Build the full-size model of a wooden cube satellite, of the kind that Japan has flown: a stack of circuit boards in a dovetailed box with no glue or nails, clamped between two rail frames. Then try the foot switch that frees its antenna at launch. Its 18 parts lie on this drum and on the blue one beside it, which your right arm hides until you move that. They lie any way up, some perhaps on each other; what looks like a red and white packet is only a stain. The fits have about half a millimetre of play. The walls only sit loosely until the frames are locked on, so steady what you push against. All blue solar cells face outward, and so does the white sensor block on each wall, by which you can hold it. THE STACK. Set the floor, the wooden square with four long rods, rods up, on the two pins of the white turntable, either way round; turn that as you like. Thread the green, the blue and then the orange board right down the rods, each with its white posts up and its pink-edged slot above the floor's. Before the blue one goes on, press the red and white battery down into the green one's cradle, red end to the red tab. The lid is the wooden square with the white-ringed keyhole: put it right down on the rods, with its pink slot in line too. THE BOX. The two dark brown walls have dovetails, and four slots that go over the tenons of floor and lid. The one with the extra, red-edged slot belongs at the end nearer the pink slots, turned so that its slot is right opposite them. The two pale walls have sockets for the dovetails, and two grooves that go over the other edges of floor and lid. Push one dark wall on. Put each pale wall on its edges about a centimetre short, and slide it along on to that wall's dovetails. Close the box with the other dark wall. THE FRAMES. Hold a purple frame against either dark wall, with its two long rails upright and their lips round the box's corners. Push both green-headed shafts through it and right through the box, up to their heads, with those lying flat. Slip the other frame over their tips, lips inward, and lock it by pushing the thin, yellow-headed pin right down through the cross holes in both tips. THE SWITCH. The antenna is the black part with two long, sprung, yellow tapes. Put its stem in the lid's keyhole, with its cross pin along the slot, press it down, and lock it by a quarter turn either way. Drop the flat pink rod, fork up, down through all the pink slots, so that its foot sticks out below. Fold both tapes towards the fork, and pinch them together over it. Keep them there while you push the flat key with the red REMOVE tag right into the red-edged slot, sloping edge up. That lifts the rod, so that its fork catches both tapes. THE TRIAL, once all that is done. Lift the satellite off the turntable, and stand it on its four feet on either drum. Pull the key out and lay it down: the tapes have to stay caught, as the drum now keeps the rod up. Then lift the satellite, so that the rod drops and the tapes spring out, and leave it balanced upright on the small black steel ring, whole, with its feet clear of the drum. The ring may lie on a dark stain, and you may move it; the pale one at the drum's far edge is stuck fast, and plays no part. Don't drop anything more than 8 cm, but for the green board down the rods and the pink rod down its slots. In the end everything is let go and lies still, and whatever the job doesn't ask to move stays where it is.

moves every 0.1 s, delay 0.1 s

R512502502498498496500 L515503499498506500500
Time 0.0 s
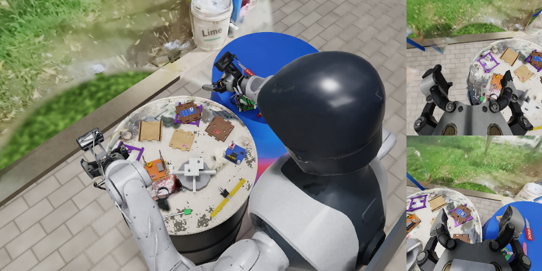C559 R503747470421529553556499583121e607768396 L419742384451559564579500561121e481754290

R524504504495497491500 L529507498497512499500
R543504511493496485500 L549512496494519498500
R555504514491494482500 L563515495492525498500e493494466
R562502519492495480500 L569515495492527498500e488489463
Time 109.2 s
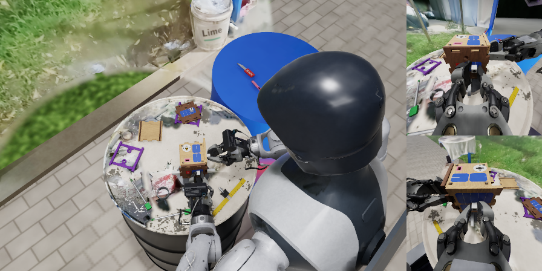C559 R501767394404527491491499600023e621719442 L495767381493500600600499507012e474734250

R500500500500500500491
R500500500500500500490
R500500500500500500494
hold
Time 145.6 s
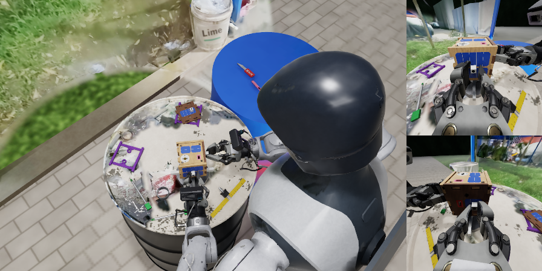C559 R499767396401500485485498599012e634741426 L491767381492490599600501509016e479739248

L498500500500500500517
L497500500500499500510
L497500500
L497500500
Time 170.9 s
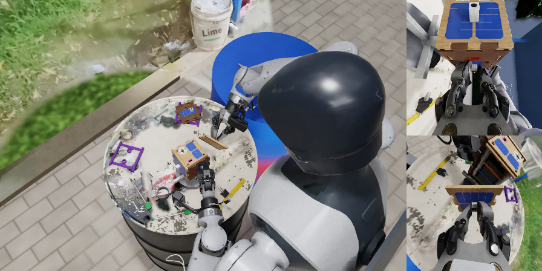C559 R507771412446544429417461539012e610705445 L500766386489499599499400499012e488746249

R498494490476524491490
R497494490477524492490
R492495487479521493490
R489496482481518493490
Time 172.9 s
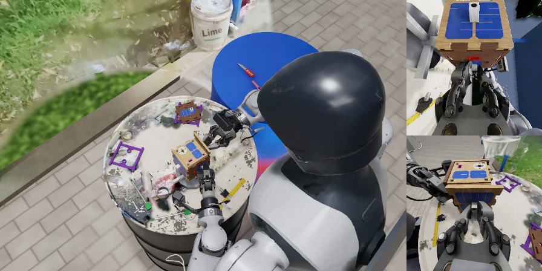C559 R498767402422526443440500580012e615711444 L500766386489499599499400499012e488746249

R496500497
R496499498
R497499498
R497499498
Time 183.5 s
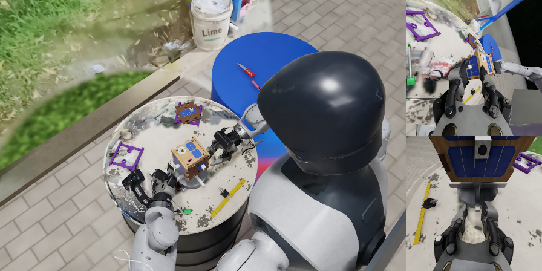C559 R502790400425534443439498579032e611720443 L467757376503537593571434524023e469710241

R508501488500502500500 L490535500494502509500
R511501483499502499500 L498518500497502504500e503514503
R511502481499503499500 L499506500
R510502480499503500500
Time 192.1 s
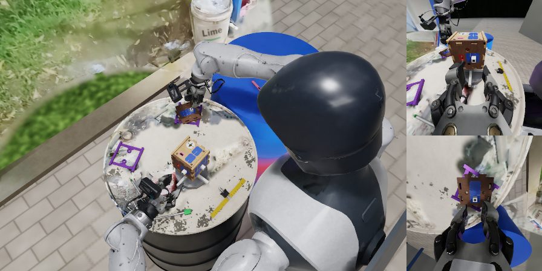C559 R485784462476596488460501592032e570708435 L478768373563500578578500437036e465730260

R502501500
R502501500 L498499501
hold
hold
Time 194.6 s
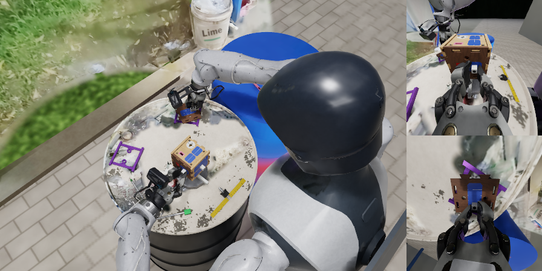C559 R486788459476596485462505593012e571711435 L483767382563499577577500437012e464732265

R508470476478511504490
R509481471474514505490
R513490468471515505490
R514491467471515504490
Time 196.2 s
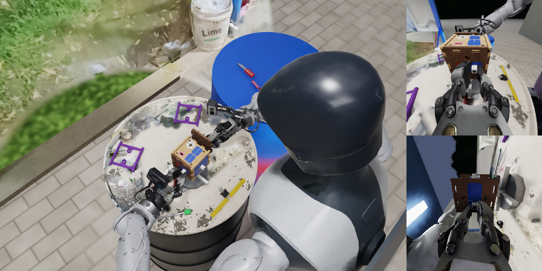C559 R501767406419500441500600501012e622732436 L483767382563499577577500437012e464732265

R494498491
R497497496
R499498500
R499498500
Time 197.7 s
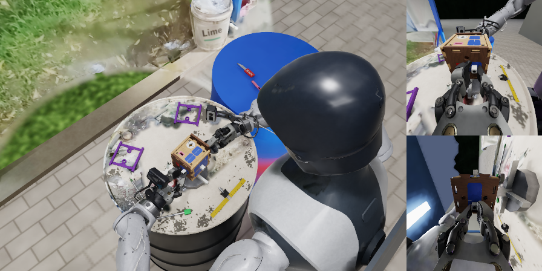C559 R499765403418499443498600501012e622733435 L483767382563499577577500437012e464732265

R502501495
R500502496
R499502496
R498502495
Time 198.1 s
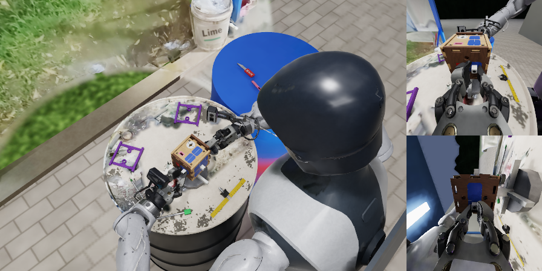C559 R499765401418499443498600501012e623733435 L483767382563499577577500437012e464732265

R499502496
R500500500
hold
hold
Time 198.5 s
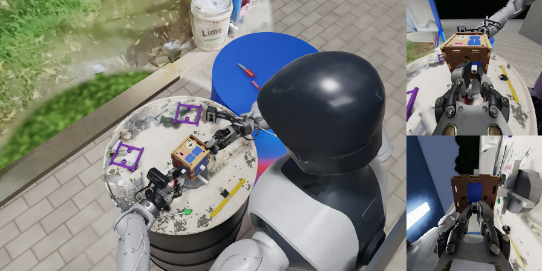C559 R498765401418499443498600501012e622734435 L483767382563499578578500437012e464732265

hold
hold
R502502498500500501490
R503504497
R502504497
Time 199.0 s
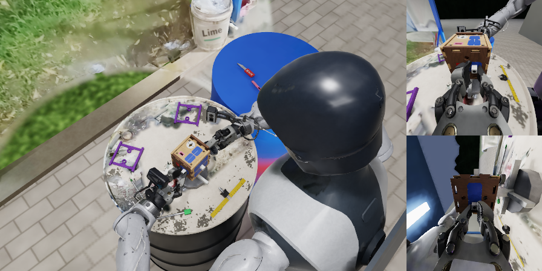C559 R499765401418498443497600501012e622734435 L483767382563499578578500437012e464732265

R501503496
R500502496
R499502495
R500500500
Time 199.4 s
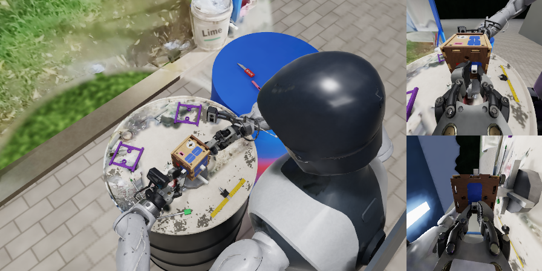C559 R499765401418498443497600501012e622734435 L483767382563499578578500437012e464732265

hold
hold
hold
hold
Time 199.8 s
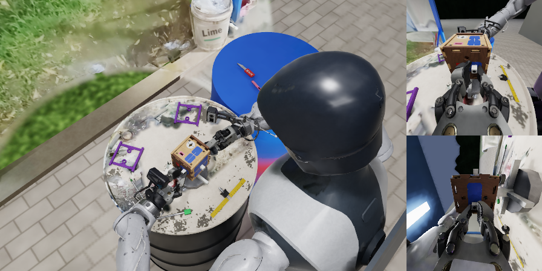C559 R499765401418498443497600501012e622734435 L483767382563499578578500437012e464732265

R501501499
R502502498
R501502497
R500501496
R500501496
R500500500
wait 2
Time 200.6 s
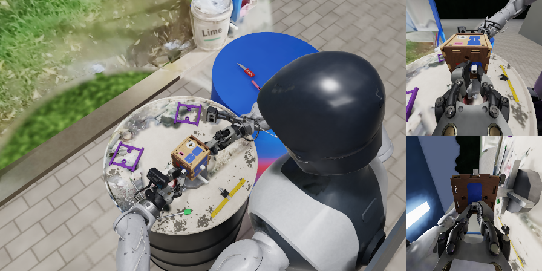C559 R499766401418498443497600501012e622734435 L483767382563499578578500437012e464732265

hold
R501500499
R502501499
R501501498
R500501497
R500501496
R500500500
hold
R501500500
hold
R502501500
R503501500499499500490
R502501499
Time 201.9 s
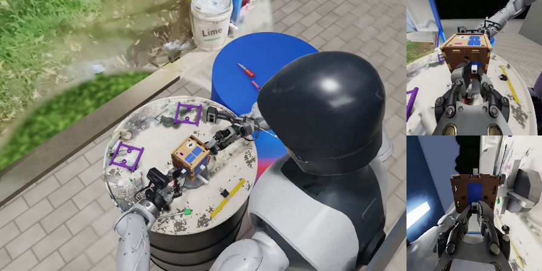C559 R499765401418498443497600501012e622734435 L483767382563499578578500437012e464732265

R499502499
R500500500
R500500500
hold
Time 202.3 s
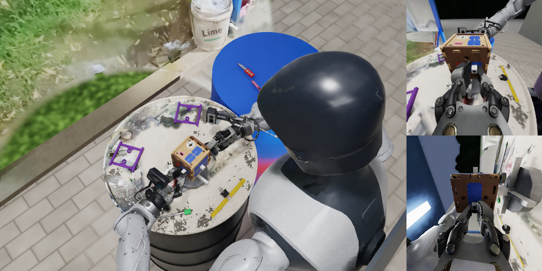C559 R499766400418498442497600500012e622734435 L483767382563499578578500437012e464732265

hold
hold
R499500499
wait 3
R496500495
R495500493
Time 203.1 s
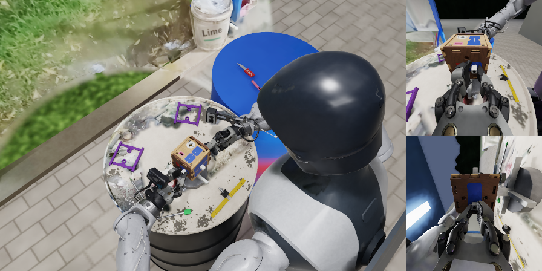C559 R498766400418498442497600500012e622734435 L483767382563499578578500437012e464732265

R496500495
R499498496499499500490
R500498496
R502498496
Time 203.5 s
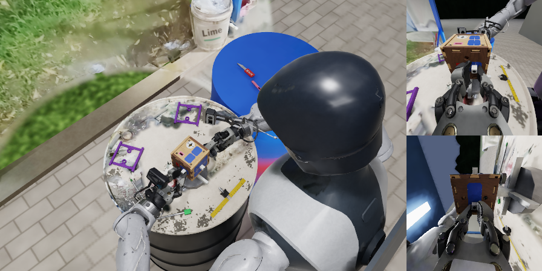C559 R498766400418498443497600500012e621735435 L483767381563499578578500437012e464732265

R503498497
R503498497
R500500500500500500490
hold
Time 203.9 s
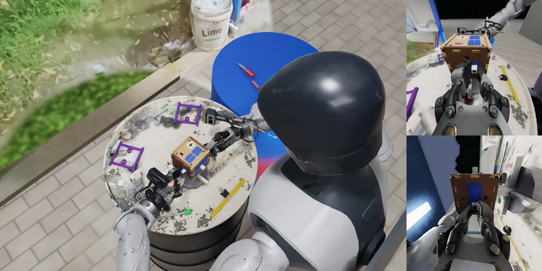C559 R498766399418498443498600500012e622734435 L483767382563499578578500437012e464732265

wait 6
R500500499500500500514
hold
hold
R500502499500500499493
R500502499500500499491
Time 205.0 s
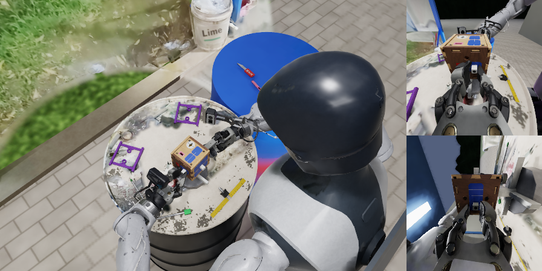C559 R498765400418498443497600500022e622734435 L483767382563499578578500437012e464732265

R501501499500500500494
hold
hold
hold
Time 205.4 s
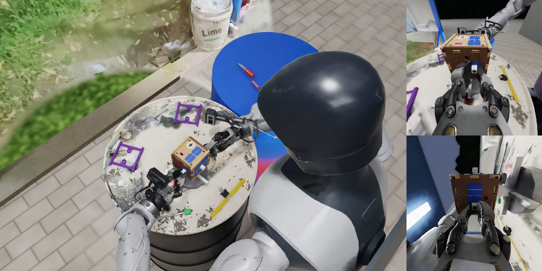C559 R498766399418498443498600500016e622735435 L483767382563499578578500437012e464732265

R499500498
R498500497
R498500496
R500500500
hold
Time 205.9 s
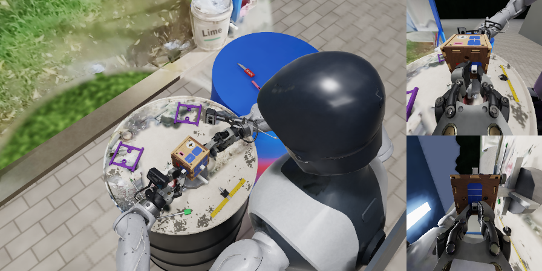C559 R498766400418498443497600500015e622735435 L483767382563499578578500437012e464732265

R500500500
hold
L501500500500500500514
L501500500500500500513
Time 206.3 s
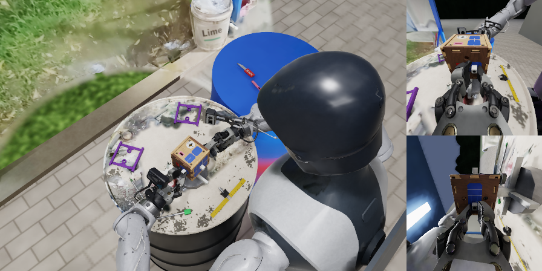C559 R498766399418498443498600500015e622735435 L483767382563499578578500437013e464732265

L501500500500500500510
hold
hold
hold
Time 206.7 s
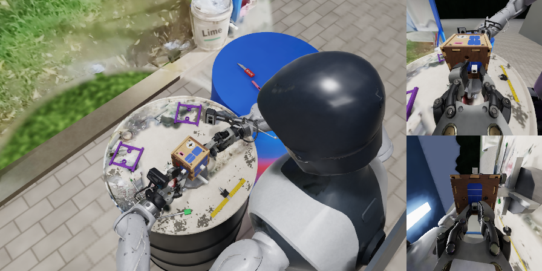C559 R498766400418498443497600500015e622735435 L483768381563499578578500437022e464732265

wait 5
R500500500500500500514 L494499493
R500500500500500500514 L488500485
R507500506500500500509 L468510494490496506500
R515501511 L451520507479492511500
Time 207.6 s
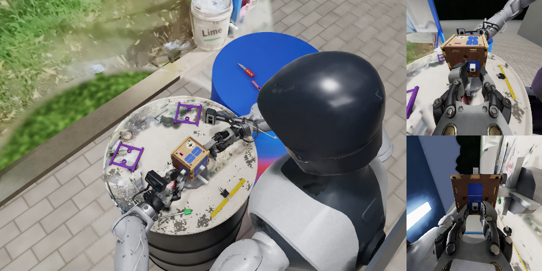C559 R499765399418497442497600499028e623734435 L479770379562506578578497438023e463729265

R518503516 L445517522475490515500
R518503517 L446518531473489517500e483479525
R511502512 L448517536473489516500e483482537
R504501507 L448517536472490516500
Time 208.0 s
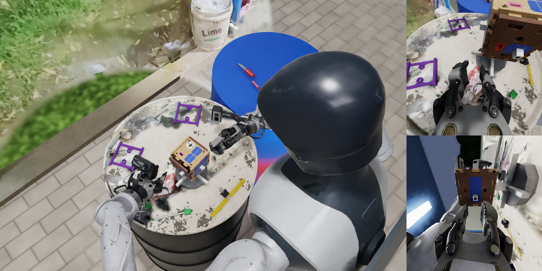C559 R505766404418497442497600499029e626732435 L458781389545550574588492452023e458723274

R501500504 L448518536472490516500
R501501504 L448516537473489517500
R501501504 L459512530479491513500
R501501504 L470507523485494509500
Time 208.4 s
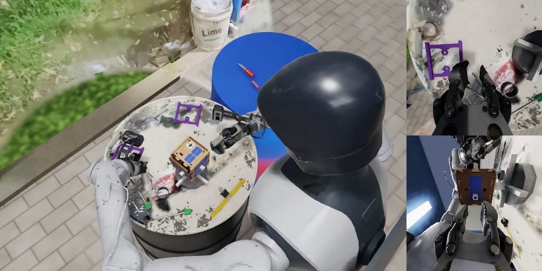C559 R505765404418497442497600499029e627732435 L440789403522582553594496467023e455719295

R501501503 L480504511492496505500
L491498504499498502500
L494499498
L495499498
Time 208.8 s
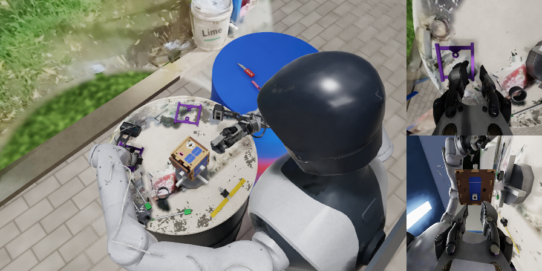C559 R505766404418498443497600499029e627732435 L436790406517586547595498470023e457718305

L496500499
L496500499
L496500499
L497500499
L498500499
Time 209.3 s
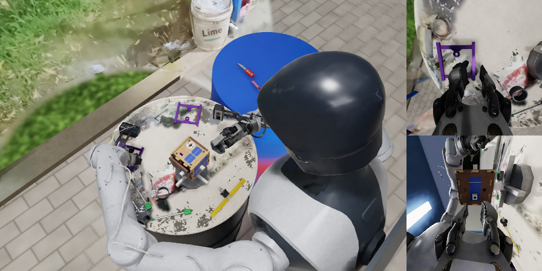C559 R505766404418498443497600500029e627732435 L436790406516586548595499470023e457718305

hold
hold
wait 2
L500503501
L500507502
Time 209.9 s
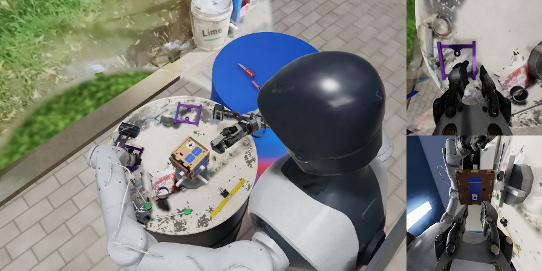C559 R505766404418498443497600500029e627732435 L435790405516586548596499470023e457718305

L502510503
L503510503
L502510502
L502510502
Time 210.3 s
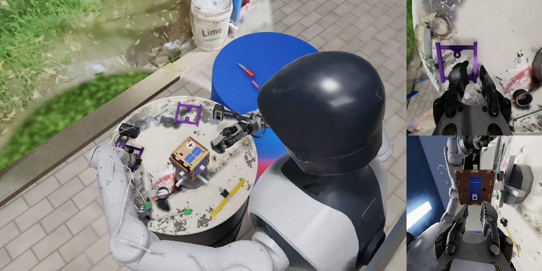C559 R505766404418498443497600500029e627732435 L435794407516586548596499471023e458719307

L502510502
L503509502
L502506501
L502506501
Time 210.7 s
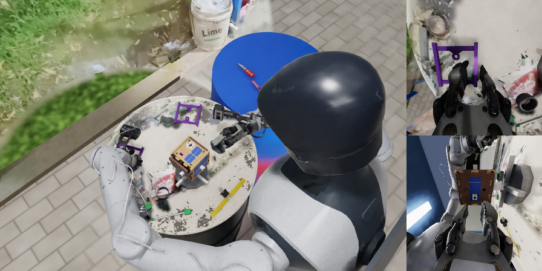C559 R505766404418498443497600500029e627732435 L435797407516586548596499471023e459720309

L502507502
L503507502
L502505501
L502505500
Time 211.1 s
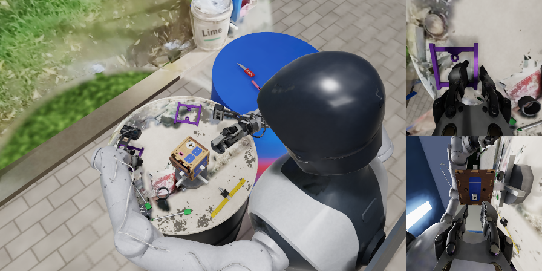C559 R505766404418498443497600500029e627732435 L435799408516586548596499471023e459721310

L502504499
L502502500
L502502499
L502502499
L502502499
L502502499
L502502499
L502502499
L502502499500500500477
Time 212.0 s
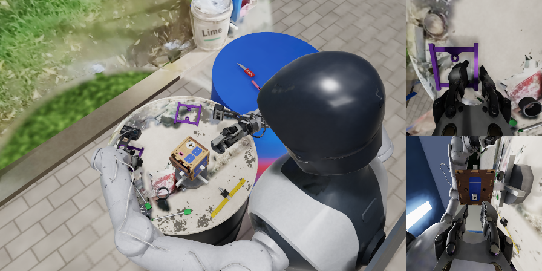C559 R505766404418498443497600500029e627732435 L435799408516586548596499471023e460721310

L502502499500500500477
L502502499500500499488
L501502499499500499492
L501502499499500500492
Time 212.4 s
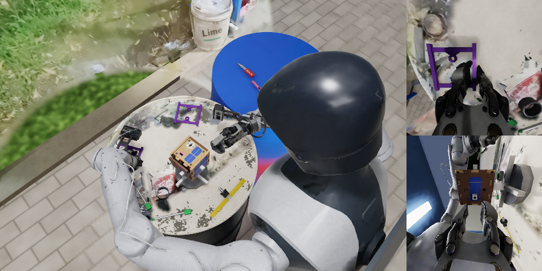C559 R505766404418498443497600500029e627732435 L435799408516586548596499471009e460721310

L501502499500500500492
hold
hold
L500502499
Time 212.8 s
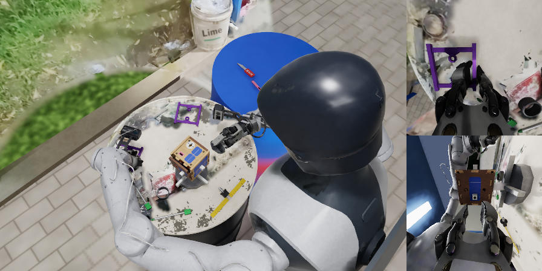C559 R505766404418498443497600500029e627732435 L435799408516586548596499471009e460721310

L500502499
L500502499
L500502499
L500502499
L500502499
R494489507506499502500 L500492499
R489477513511497504500 L500482499
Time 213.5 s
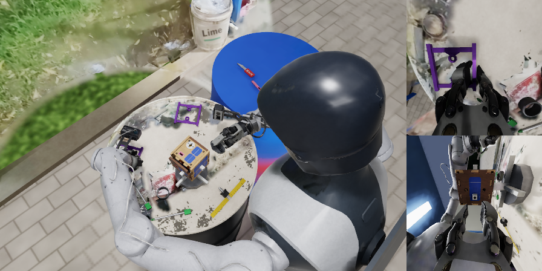C559 R505765405418499442497600502029e626730436 L436799408517586548595498470009e459720309

R481457525519495508500 L507461500503500494492
R476447531525494510500 L514444502506500488492
R471439535527494512500 L524439500510501479492
R471439533527493511500 L534440499513501472492
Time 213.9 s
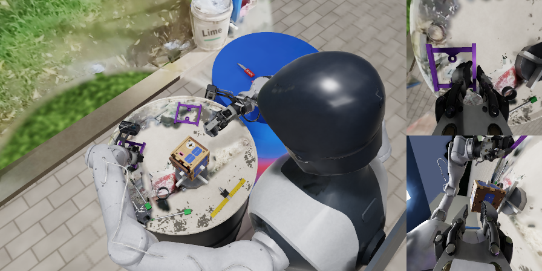C559 R497747416423509437484593533029e620725440 L444781407533578553593482468009e456718303

R472439533526493511495 L537443496513500470492
R471438533526493511495e461485508 L540444495513501470492
R476449526521495509500e465488505 L541443494514502470492
R481459518514497508500 L541442493515502470492e504519478
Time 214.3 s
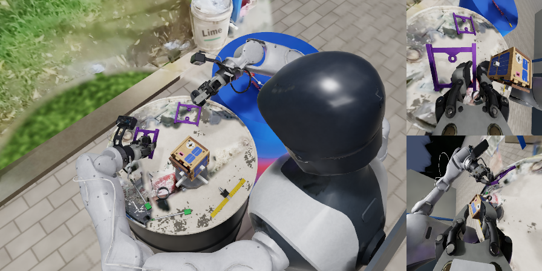C559 R487726429427522435468573561025e608719443 L461757405563544564576449460009e455720294

R490480508507498504500 L541442493515502471492e507523479
R496491501 L542441494515502471492
R499499498 L542442493515502473492
L543442492515502474492
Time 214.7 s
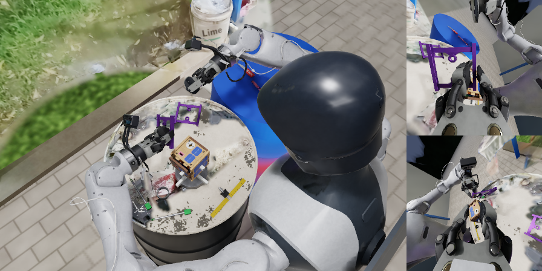C559 R484721431427523436465568564024e603717444 L478733403574500567549433445009e458727287

L534454493512502480492e513523491
L525466495509502486492e513523497
L512480498506501492492
L504491499502500497492
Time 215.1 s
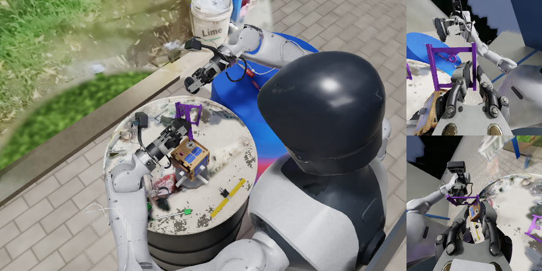C559 R484720431427523435465568564024e603717444 L489720401573475563533432435009e462734284

L499496500
L499496500
L499496500
L499496500
L499497500
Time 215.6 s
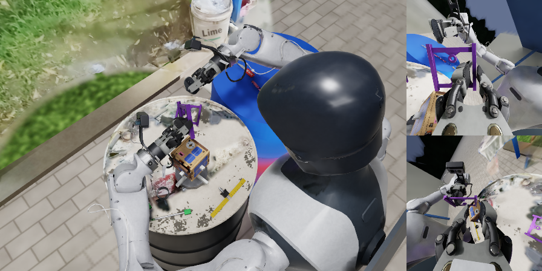C559 R484721431427523435465568564024e603717444 L489719400573475564533432435009e462735284

hold
hold
R493504493
R485508486
R483508482
